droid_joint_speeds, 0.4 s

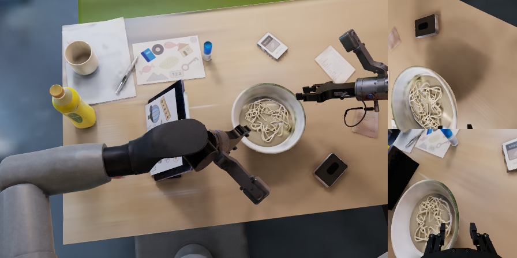R joints 90 69 -119 -63 84 25 60, 464 -370 125, 29 69 -66, 52 -69 -50, 41. L joints -73 13 88 -99 9 29 -56, 351 -165 133, 18 -49 -86, -52 69 -50, 41. Camera 163 -24 965, 27 -3 -96, -12 -99 0

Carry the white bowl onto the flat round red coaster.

[-0.11, -0.21, -0.01, 0.06, 0.06, 0.00, -0.10, 0.43, 0.13, -0.13, 0.05, 0.29, 0.01, -0.22, 0.13, 0.43]
